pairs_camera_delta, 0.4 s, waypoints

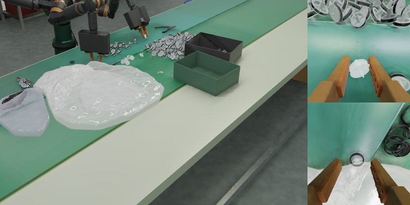R -271 -192 1812, 1 85 52, 95 16 -27, 34. L -48 -370 2098, 40 89 20, -60 42 -68, 21. Camera 826, 0 -85 -53

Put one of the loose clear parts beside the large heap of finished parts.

R: position x=-1 y=+6 z=+1 rotation rx=+0.2 ry=-0.2 rz=+0.0 grip=-1 | L: position x=+0 y=+2 z=+2 rotation rx=+0.0 ry=-0.5 rz=-0.3 grip=-11
